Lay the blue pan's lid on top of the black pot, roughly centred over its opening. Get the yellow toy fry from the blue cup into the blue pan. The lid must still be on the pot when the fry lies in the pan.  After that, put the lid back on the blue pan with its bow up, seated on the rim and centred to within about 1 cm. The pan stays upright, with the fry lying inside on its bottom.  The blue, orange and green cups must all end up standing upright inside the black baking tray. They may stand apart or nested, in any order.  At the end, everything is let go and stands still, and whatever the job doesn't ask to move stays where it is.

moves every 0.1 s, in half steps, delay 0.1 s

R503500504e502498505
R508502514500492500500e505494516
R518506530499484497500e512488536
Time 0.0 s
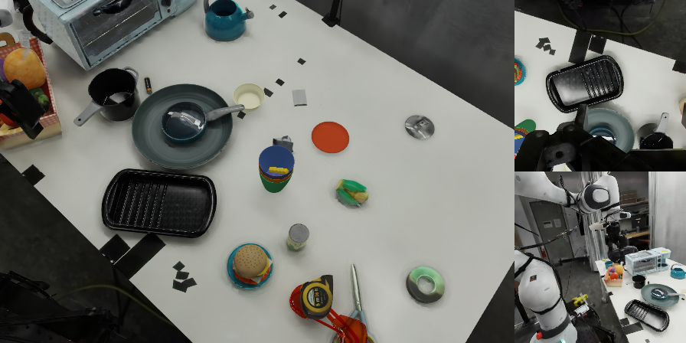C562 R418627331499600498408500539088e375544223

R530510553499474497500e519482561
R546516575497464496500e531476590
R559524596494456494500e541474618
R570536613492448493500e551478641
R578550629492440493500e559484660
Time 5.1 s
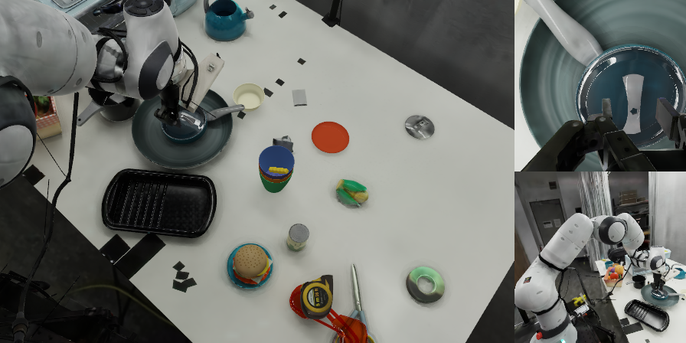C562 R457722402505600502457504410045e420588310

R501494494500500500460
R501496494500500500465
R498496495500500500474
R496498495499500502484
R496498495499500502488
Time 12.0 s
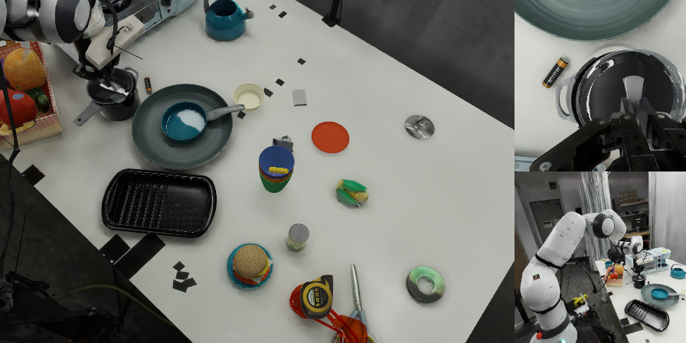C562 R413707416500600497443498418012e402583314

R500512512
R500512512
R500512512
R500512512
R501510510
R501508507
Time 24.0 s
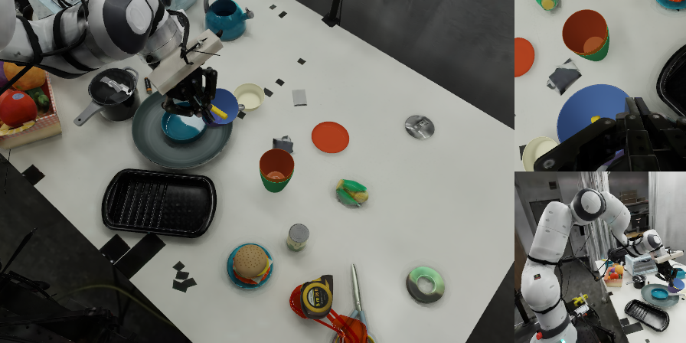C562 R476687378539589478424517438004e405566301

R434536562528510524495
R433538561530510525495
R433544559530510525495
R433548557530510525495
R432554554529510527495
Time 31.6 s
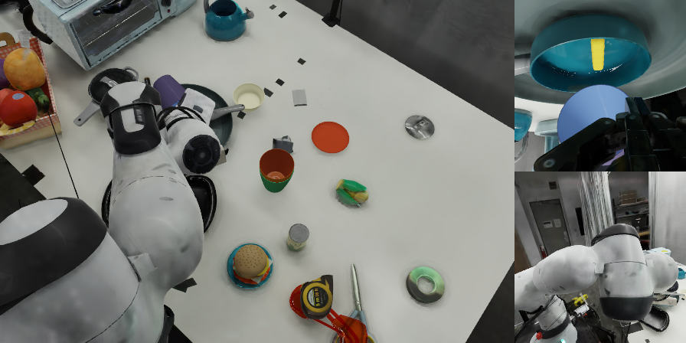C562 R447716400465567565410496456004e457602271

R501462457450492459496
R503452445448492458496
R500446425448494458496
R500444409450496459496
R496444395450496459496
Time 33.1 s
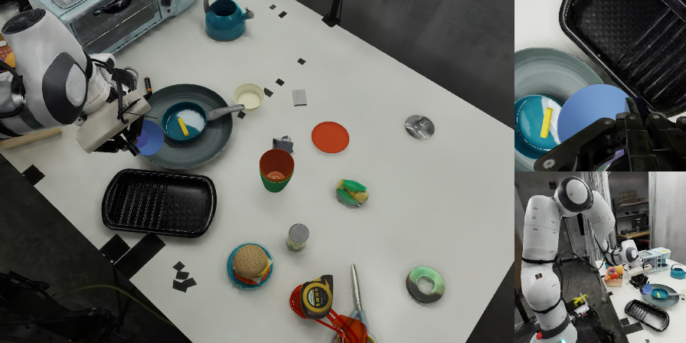C562 R436701362529595489424516436004e396556291

R486482401462498461496
R486488408463498459496
R490492417465498460496
R497494439473498470496
R503502449474500472496
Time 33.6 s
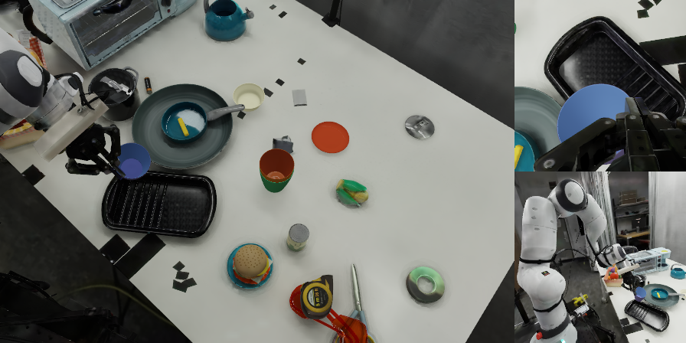C562 R432700348552581471431519430004e389555292

R509506455475500475496
R510508460477500476496
R509506471480500478496
R508506477482500479496
R508504481484500480496
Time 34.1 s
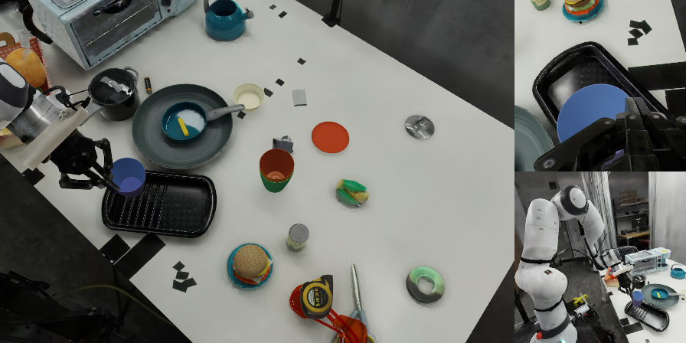C562 R431702342561570464435519426004e384558296

R508502481484500480496
R506502481484500480496
R507500483486502483496
R507498488489502487496
R509496491492502489496
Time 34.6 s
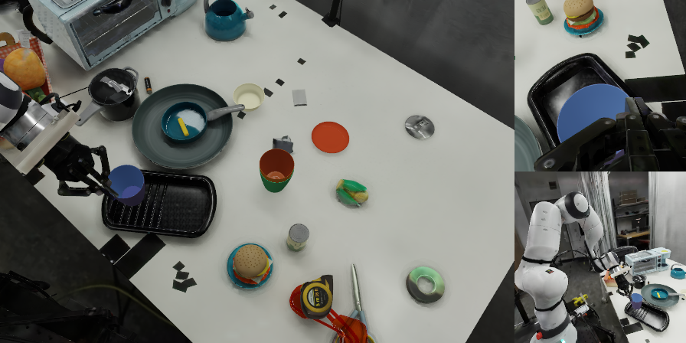C562 R430704339567562460438519424004e382562300

R510492494495504493496
R510492494495504493496
R508490493496504495496
R508492493496504495496
R506494494496502495496
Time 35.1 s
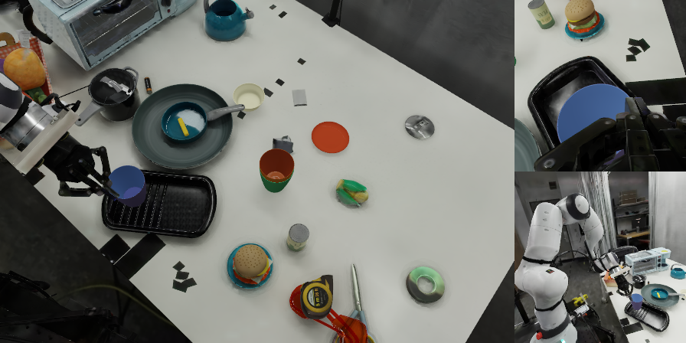C562 R431703339568560459438519424004e381563301

R503496495
hold
hold
hold
hold
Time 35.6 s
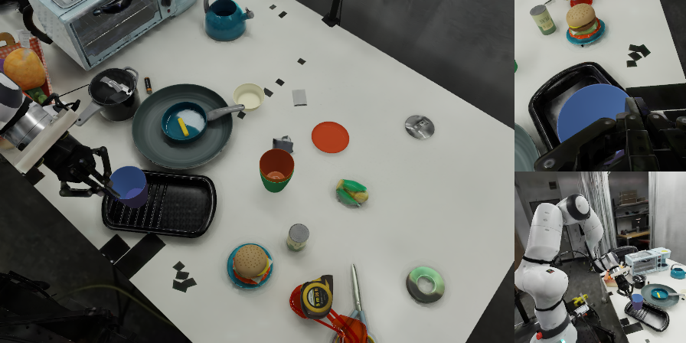C562 R432703338570558458438519424004e380563302

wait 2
R502516501
R504532505
R505548507
R504560509
R502556508
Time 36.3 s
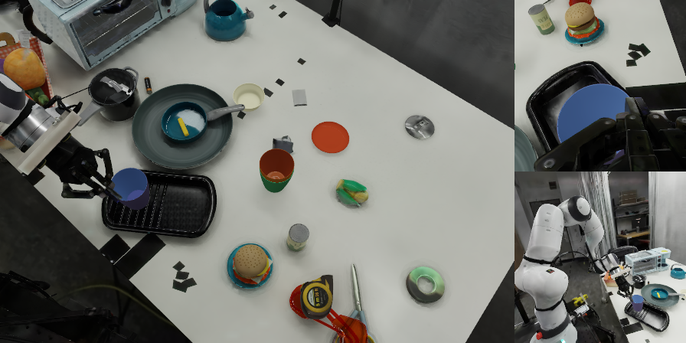C562 R432706338570557457438519424004e380566304

R502548508
R502534508
R501522507
R501514507504500505496
R499510506504500505496
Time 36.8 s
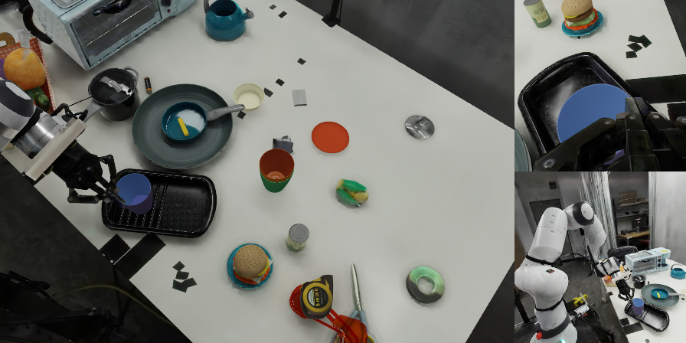C562 R433711339570557457438519424004e379570308

R500508504504500505534
R500508504504500505534
R499506502503500504533
R500504500503500504523
R501472498501500503514
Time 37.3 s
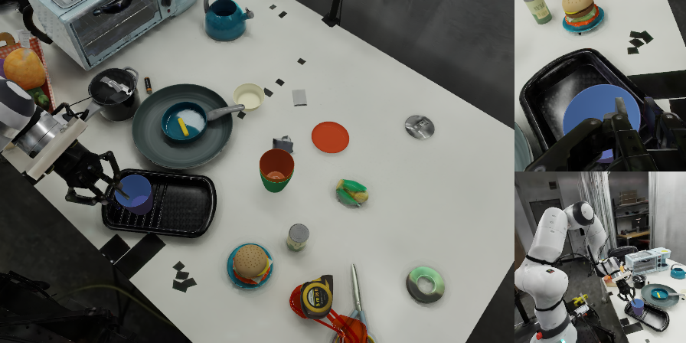C562 R432712340569558458438519424032e380569307

R500438496501500503505
R521414500505498507500
R539396499507496513500
R566414500512494520500
R584442500516492525500
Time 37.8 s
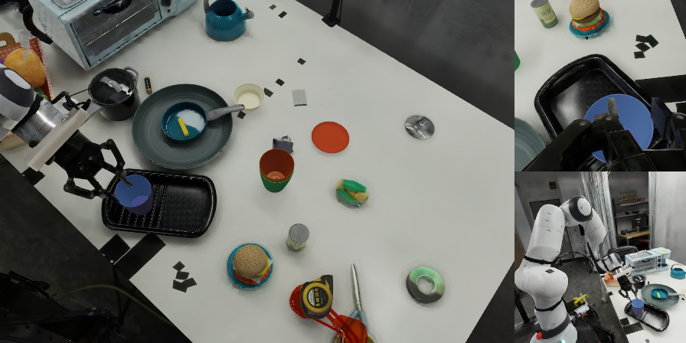C562 R437703343567563460436521426038e383564302

R592470498518490526500
R592488498518490526500
R587496499517488527500
R581496506518488526500
R581494510518486526500
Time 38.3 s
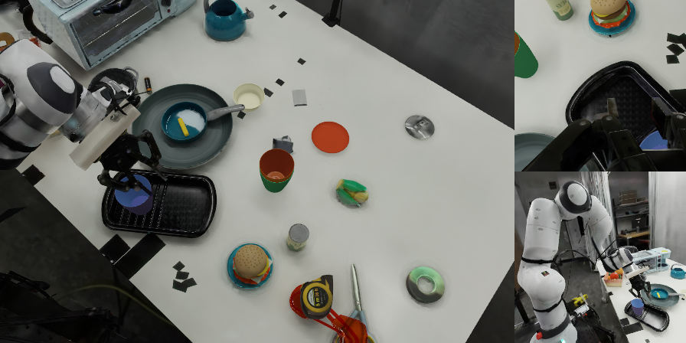C562 R456701345556578471434521428038e394557294

R583492511518486526500
R582492513519486524500
R584492514518488526500
R583494518520488527500
R584496521518488526500
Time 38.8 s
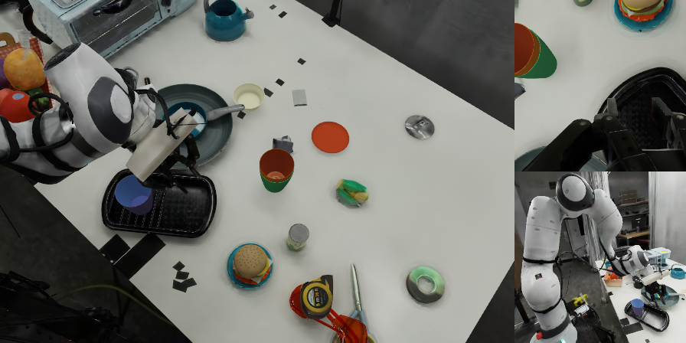C562 R473701347543589486434520428037e405557290

R584500525519488524500
R584506530519488524500
R583512532519488524500
R582514533519486524500
R576516532517486523500
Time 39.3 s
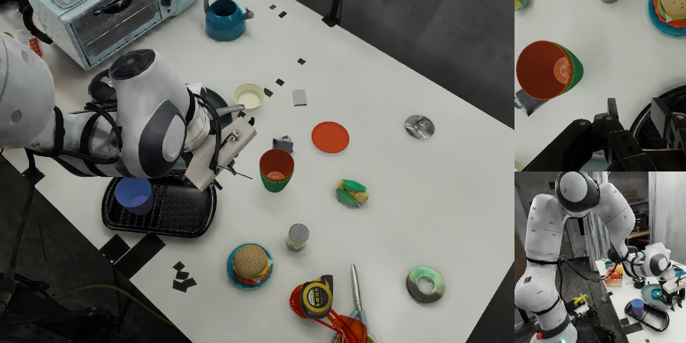C562 R490700349529596499433520429038e417559286

R567514532516488520500
R553514531514488517500
R540512531510488515500
R528512529509490512500
R521510525506490510500
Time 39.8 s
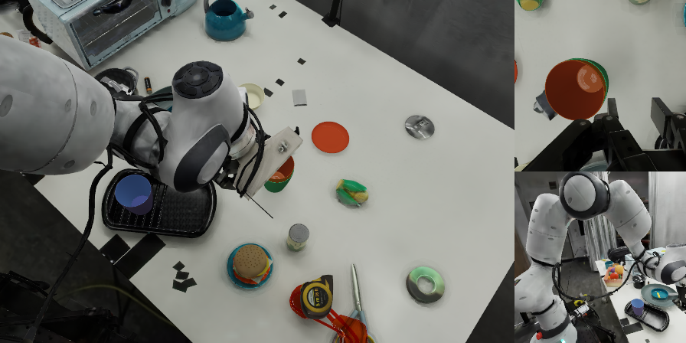C562 R502701351520597510433521429037e428563282

R514508521503492511500
R513506518503492511500
R511504517503492511500
R512504516502490508500
R510504515502490508500
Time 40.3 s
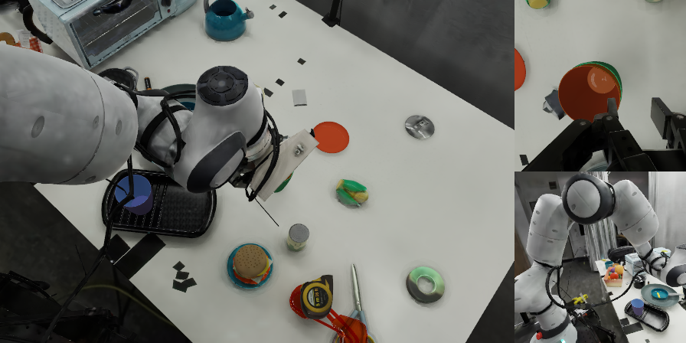C562 R506701353517598513433521429038e432566280

R504506514501492507500
R498506512501492507500
R493504512499492506500
R489504512499492506500
R490502510497492505500
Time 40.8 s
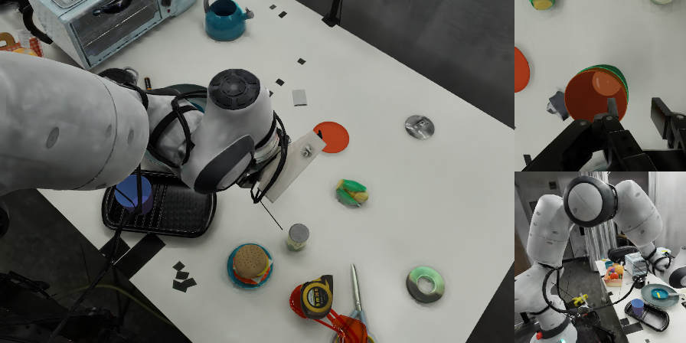C562 R508702353515598514433521429037e434567279

R490502510498492504500
R493502508498494504500
R497502505
hold
hold
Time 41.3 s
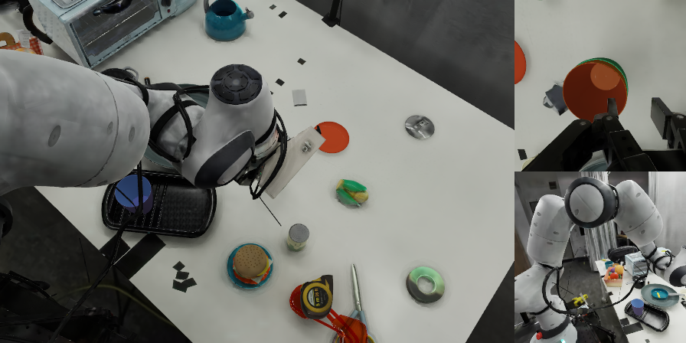C562 R506702355513598514435519427037e434568280

hold
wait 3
R501516503
R503534506
R508550511
R511560513
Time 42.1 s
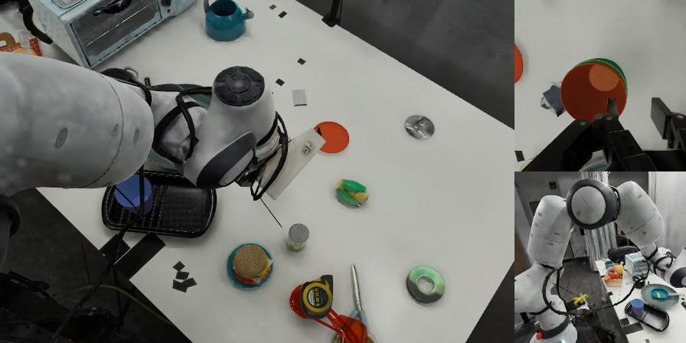C562 R506705354511598513435518426037e436570280

R515562518
R518560517
R516548516501500494500
R517538514501500494500
R516522509502500492500
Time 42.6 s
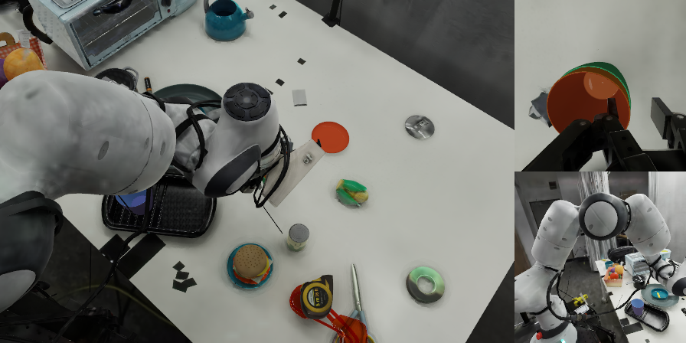C562 R507715356509599514434517427037e440576283

R515510506500498491500
R513504505499498493500
R511500504499498493500
R510500503499498493500
R509500500499498493500
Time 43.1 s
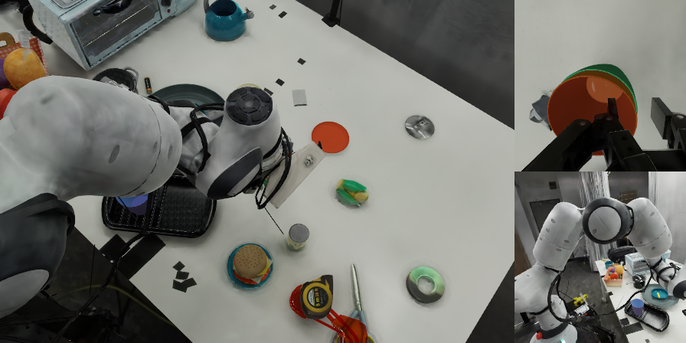C562 R508716357510598515434518427037e441578284

R506502501499498493462
R504502500498500495462
R501502498499500497465
R499500497500502500475
R499500497500504500484
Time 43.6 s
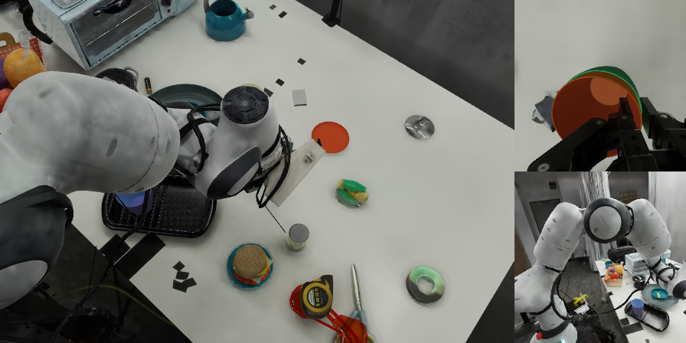C562 R509717357513598514436519426006e440578285

R499498497500504500494
hold
hold
hold
hold
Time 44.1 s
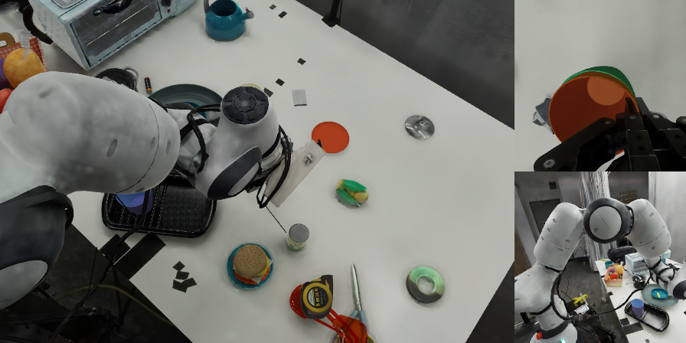C562 R509717357513598514435519427004e440577285

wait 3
R498468499
R498436499
R496390498
R492354493
R462352482
R436364472499502506496
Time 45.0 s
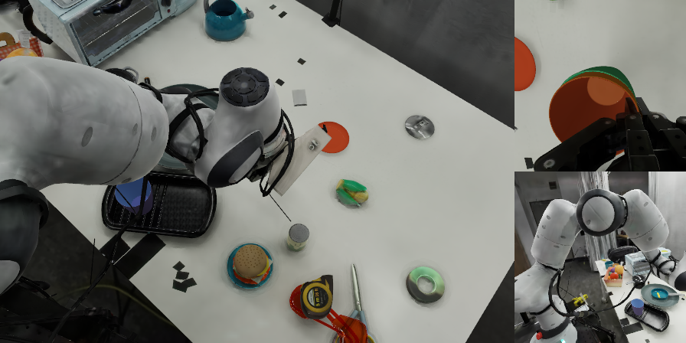C562 R511701359516598515435522427004e435571282

R407412461498504508496
R390452451498504508496
R384482450498504508496
R385494451499504506496
R389494458500504504496
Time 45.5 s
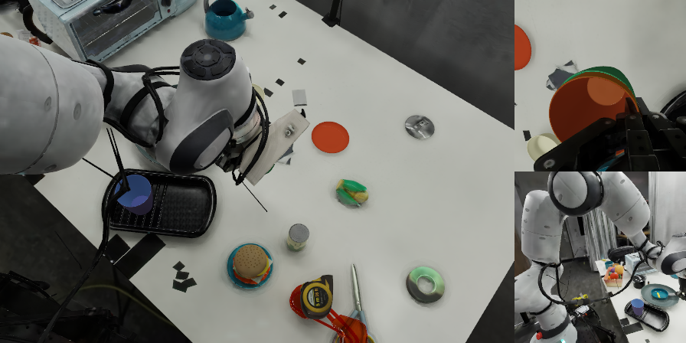C562 R496691353514598513434519428004e425558276

R392490460501504503496
R393490462502504501496
R395492463502504501496
R399494463
R404506464502504501496
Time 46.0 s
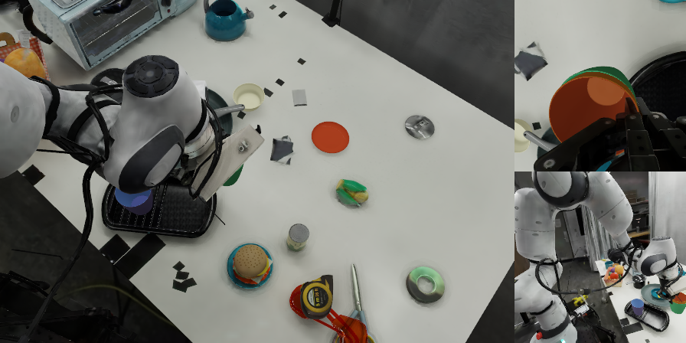C562 R477693348513598513432519429004e417552273

R410516465
R420522468
R434524471
R450522475
R463518480
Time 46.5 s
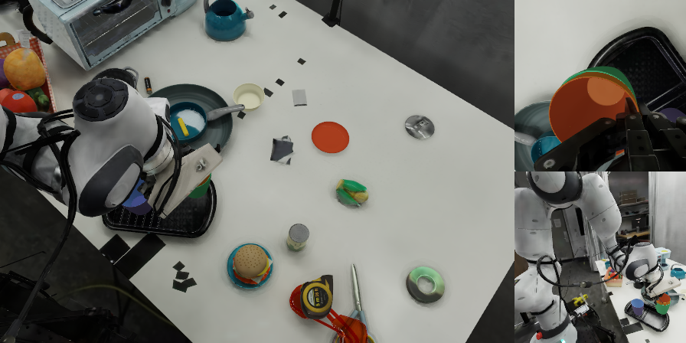C562 R462699343513598514431519430004e412550273

R474512486
R481510489
R483508493
R487508495
R487508495
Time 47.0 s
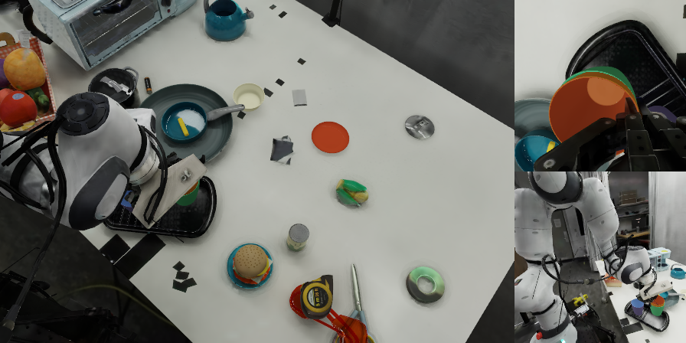C562 R457701341513598514431519430004e411550274

R489510496
R489512496
R490510497
R496508498
R500506500
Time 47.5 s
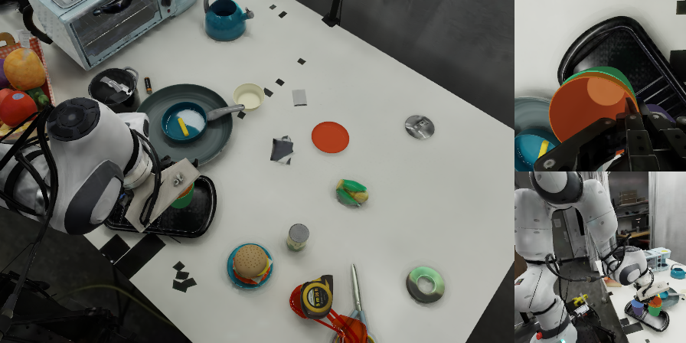C562 R454703340513598514431519430004e410550274

R504504502
R504504502
R504504502
R504504502
R503504504
R503502504
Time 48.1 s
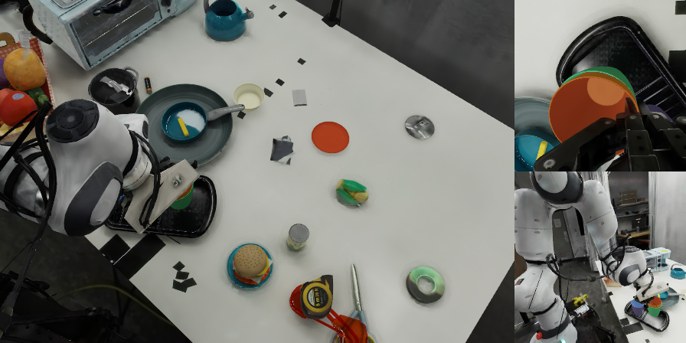C562 R455703339513598514431519430004e410550275

R503502504
R503500504
R503500504
R503500504
hold
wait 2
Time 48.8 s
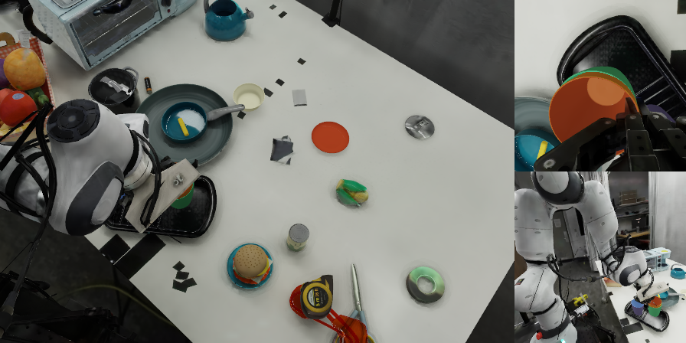C562 R455703340513598514431519430004e411551276

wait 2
R501516498
R500534500
R500550500
R499562502
R498562504
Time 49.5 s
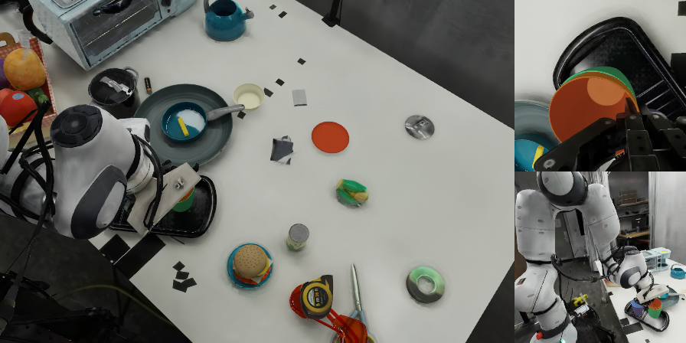C562 R455708339514598514431519430004e413553279

R500560504
R502540505
R503524506
R503508506
R503500506
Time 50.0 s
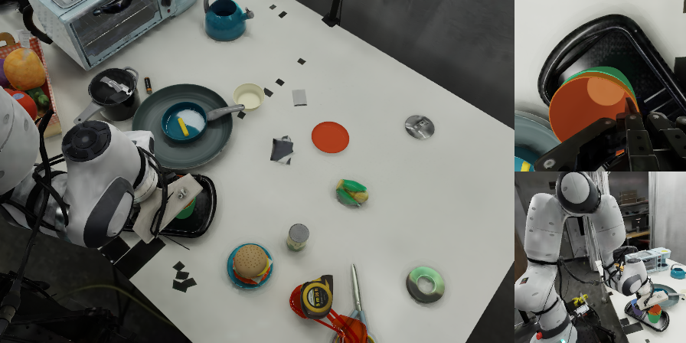C562 R455716339513598513431519430004e416558286

R501496503501502498534
R499498502500502500534
R497498501500500500533
R498498499500500500523
R498466499500500500514
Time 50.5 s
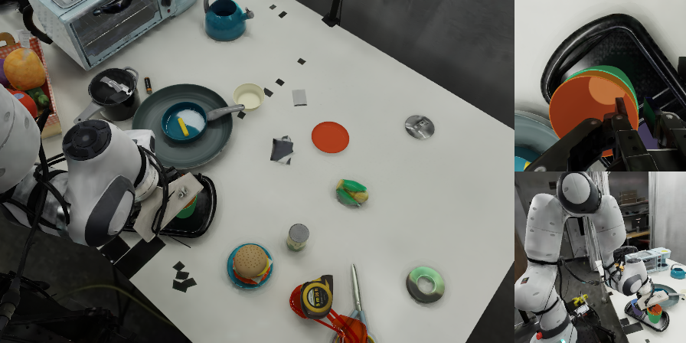C562 R455716340514598513431519430032e415558285

R498434499500500500505
R493400510499500502510
R486374513496500503510
R473394529496498503508
R461426542494494503500
